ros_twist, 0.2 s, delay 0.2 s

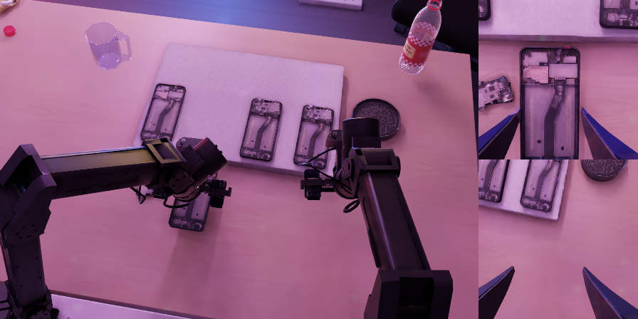R 328 -242 129, 39 8 -92, 18 -98 -1, 86. L 311 54 52, 39 -2 -92, -1 -100 1, 74. Camera -227 -137 1066, 53 9 -84, 17 -99 0

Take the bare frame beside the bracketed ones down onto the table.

right_twist: {linear: {x: 0.000, y: 0.000, z: 0.000}, angular: {x: 0.00, y: 0.00, z: 0.00}}
right_gripper: {position: 0.088}
left_twist: {linear: {x: -0.002, y: -0.002, z: -0.053}, angular: {x: -0.02, y: -0.02, z: 0.01}}
left_gripper: {position: 0.062}
